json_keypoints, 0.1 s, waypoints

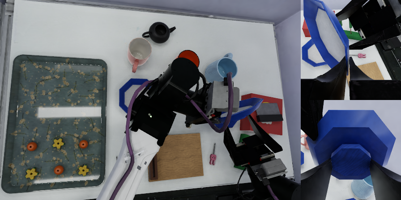R 317 -143 247, 85 46 26, 33 -84 43, 60. L 319 -72 269, -29 -95 -7, -94 27 20, 3. Camera 300 200 708, 15 -21 -97, -2 -98 21
{"right": {"points": [215.1, -198.2, 215.6, 303.9, -109.3, 229.8, 330.0, -176.5, 263.8]}, "left": {"points": [353.3, 42.6, 277.6, 307.7, -68.8, 270.9, 329.9, -75.2, 266.3]}}

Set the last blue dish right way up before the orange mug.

{"right": {"points": [216.2, -199.7, 215.0, 299.9, -100.1, 224.6, 334.2, -185.8, 268.8]}, "left": {"points": [351.9, 43.0, 279.1, 308.0, -68.9, 272.1, 326.8, -74.3, 268.2]}}
